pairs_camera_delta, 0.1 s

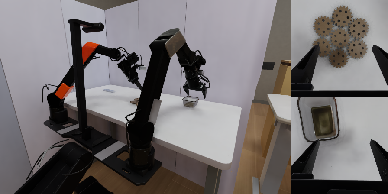R 290 -10 806, 39 67 63, 73 19 -66, 93. L -32 -57 897, 55 75 36, 24 28 -93, 93. Camera 306, 0 -96 -28

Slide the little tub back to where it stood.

done
